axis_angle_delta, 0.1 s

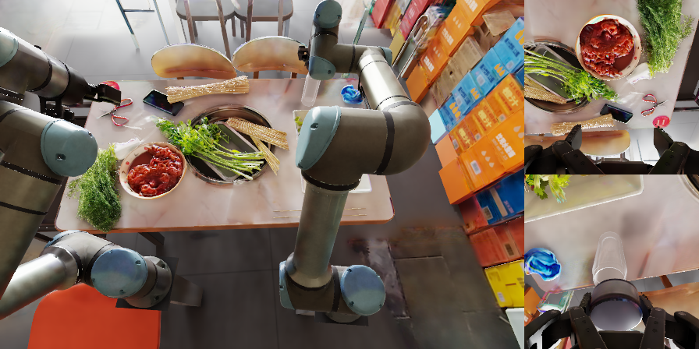R 792 -206 208, 42 -6 -90, 14 99 0, 61. L 376 377 412, 46 3 -89, -4 100 1, 88. Camera -82 -47 958, 46 1 -89, 6 -100 2

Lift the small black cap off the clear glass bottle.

right position: 0.9 4.1 0.1; rotation: 0.30 0.94 0.13 0.2; gripper: 4.0
